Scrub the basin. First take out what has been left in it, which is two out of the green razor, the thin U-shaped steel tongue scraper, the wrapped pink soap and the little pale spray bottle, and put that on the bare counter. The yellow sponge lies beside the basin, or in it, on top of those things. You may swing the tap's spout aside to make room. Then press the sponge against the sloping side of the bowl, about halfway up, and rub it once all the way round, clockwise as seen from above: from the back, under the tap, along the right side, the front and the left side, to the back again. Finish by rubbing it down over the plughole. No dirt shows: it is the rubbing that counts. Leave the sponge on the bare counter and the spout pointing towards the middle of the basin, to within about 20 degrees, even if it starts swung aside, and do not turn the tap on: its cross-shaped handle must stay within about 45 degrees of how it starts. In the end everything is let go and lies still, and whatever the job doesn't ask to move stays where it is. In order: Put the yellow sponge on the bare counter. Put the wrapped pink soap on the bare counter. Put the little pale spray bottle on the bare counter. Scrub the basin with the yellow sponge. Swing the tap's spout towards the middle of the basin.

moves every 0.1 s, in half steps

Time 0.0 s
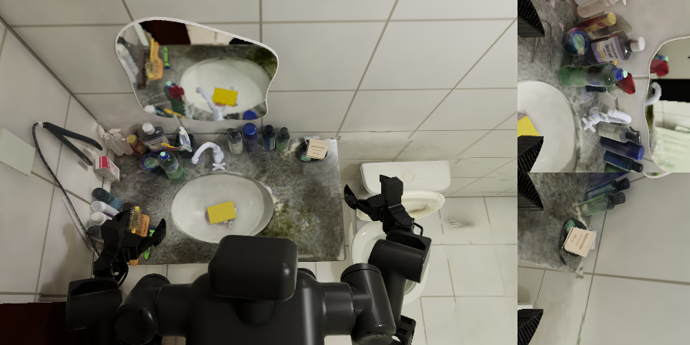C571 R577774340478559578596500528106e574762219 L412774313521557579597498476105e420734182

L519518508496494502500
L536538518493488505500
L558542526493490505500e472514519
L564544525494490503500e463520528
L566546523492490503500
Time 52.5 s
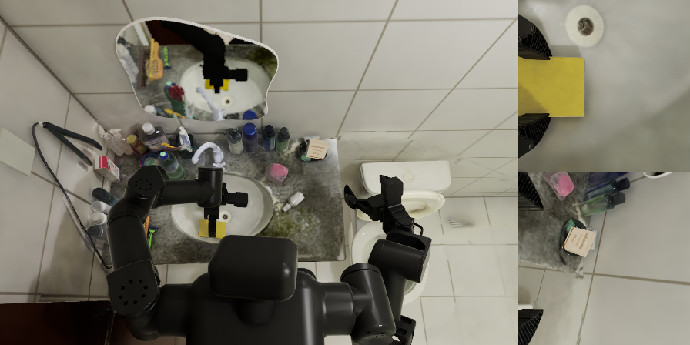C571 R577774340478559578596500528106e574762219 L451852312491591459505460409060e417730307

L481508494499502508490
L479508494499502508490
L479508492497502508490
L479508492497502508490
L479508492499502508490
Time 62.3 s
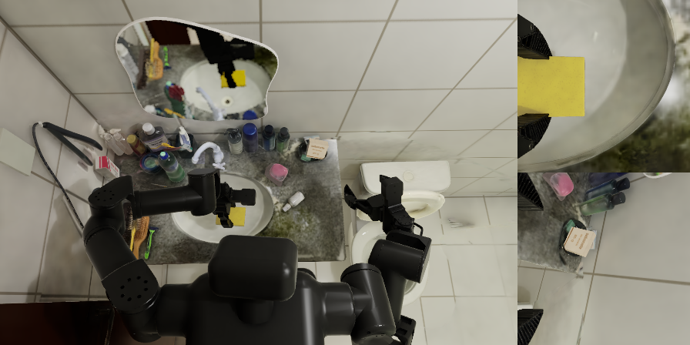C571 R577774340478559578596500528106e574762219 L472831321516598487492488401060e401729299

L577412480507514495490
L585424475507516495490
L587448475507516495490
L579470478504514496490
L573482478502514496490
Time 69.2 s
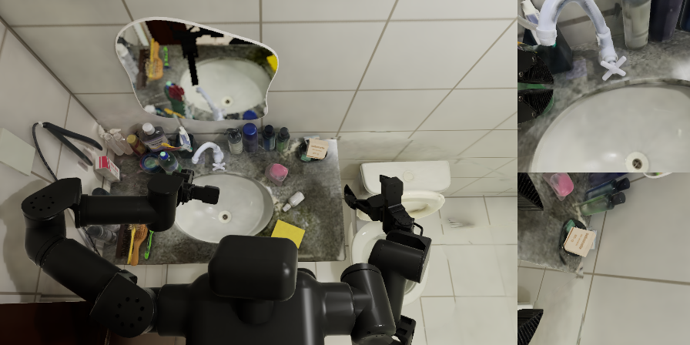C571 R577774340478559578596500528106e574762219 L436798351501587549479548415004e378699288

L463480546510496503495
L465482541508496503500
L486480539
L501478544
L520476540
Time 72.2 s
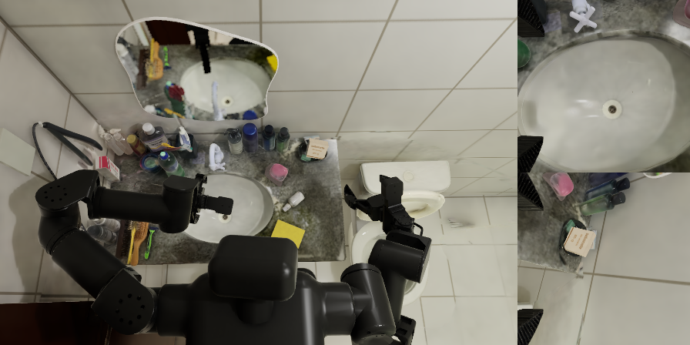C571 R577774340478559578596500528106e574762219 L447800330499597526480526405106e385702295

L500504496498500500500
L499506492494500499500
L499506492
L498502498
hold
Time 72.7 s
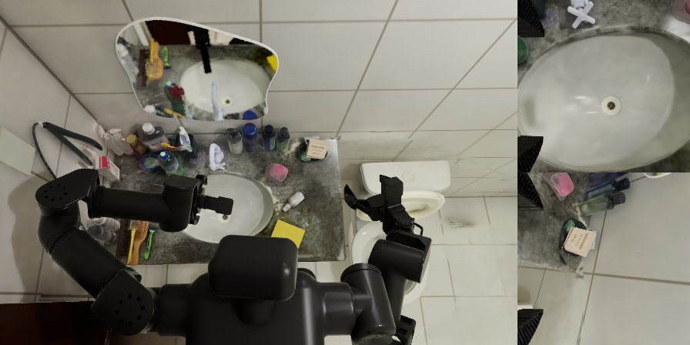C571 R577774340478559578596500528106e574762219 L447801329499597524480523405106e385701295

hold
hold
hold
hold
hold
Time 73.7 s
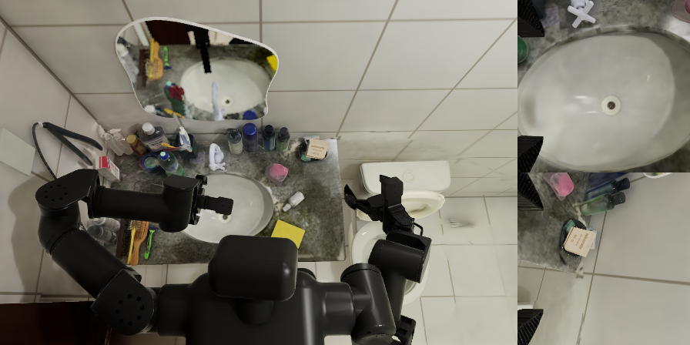C571 R577774340478559578596500528106e574762219 L447801329499597524480523405106e385701295

done
